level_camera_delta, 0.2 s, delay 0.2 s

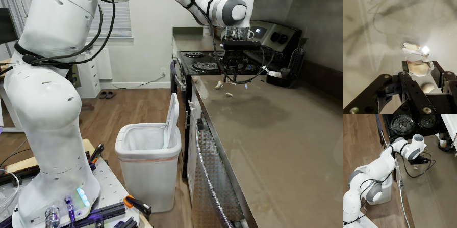R 262 278 829, 0 100 -1, -100 0 6, 38. Camera 351, 0 48 88, 100 0 0

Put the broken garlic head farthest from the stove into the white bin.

R494498501500501500462
